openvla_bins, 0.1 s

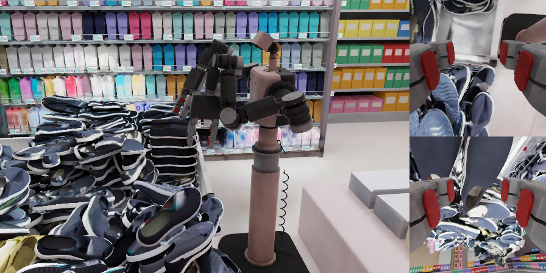R -140 -119 1926, -44 90 1, 42 22 -88, 86. L -22 35 1706, -17 84 52, 97 6 21, 85. Camera 1015, 0 -94 -34

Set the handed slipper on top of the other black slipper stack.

127 129 128 128 128 128 208 128 128 128 128 128 128 207
